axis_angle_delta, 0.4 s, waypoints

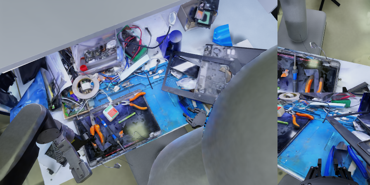R 159 -138 27, 84 36 -41, 39 -92 0, 28. L 209 313 98, -31 -7 -95, -24 97 1, 67. Camera 129 123 819, 26 -12 -96, -43 -90 0

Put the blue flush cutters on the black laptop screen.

right position: 0.0 0.0 -1.4; rotation: -0.07 0.04 -1.00 0.4; gripper: 2.5
left position: 0.0 0.0 0.0; gripper: 6.8
